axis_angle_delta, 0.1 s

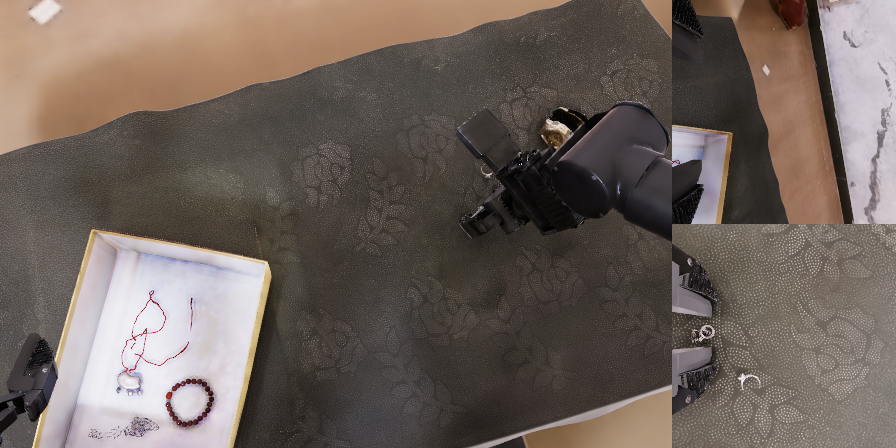R 418 -289 13, 22 11 -97, 42 -91 0, 29. L 376 334 297, 79 -21 -58, -28 -96 -4, 82. Camera 163 13 1165, 25 -7 -97, -28 -96 0

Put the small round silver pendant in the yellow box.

right position: 0.0 0.0 -0.1; gripper: 2.4
